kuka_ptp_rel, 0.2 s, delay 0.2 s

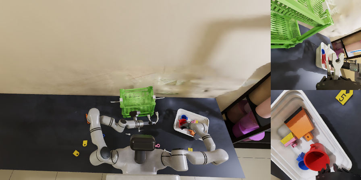R joints 4 58 -104 -95 -101 -59 -26, 330 -401 121, 35 11 -93, -56 82 -11, 17. L joints -76 -73 157 118 156 27 42, 301 -115 255, 28 -77 -57, -19 -63 75, 8. Camera -126 14 1422, 54 2 -84, 3 -100 -1

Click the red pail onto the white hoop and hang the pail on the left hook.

R: PTP_REL {A1 0.11, A2 0.14, A3 -0.15, A4 0.11, A5 -0.10, A6 0.09, A7 0.02}
R: GRIP(18.6)
L: GRIP(0.0)
